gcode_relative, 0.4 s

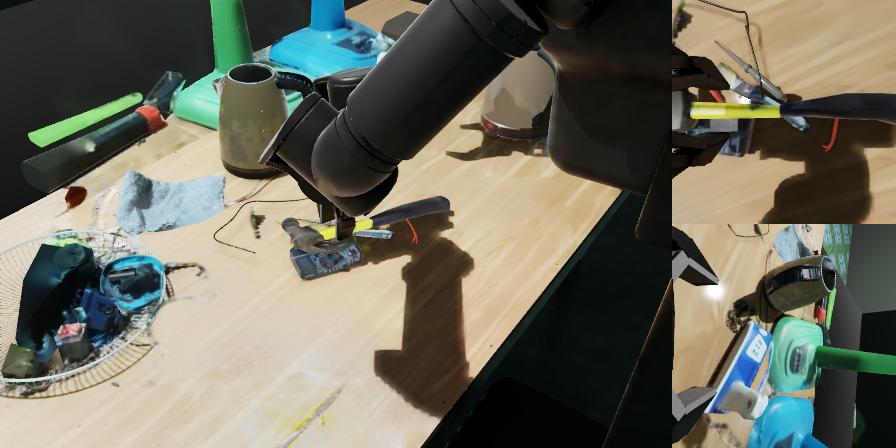R 453 -331 185, 76 21 -61, 27 -96 0, 107. L 368 28 53, 0 0 -100, -92 40 0, 49. Camera -204 769 766, 49 -63 -61, -79 -61 1

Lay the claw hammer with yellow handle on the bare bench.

T2 G91 G1 X0.1 Y0.2 Z-10.9 A0.0 B0.0 C0.0 S48.1
